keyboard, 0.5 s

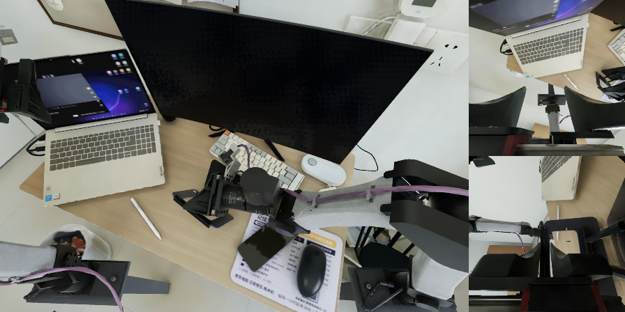R -115 512 188, -95 20 26, 28 90 33, 21. L -439 322 310, -1 89 46, 100 1 0, 87. Camera 626, -1 84 54, 100 1 0

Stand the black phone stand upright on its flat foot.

R> a1 r6 s2 k16 q5 j8 x21
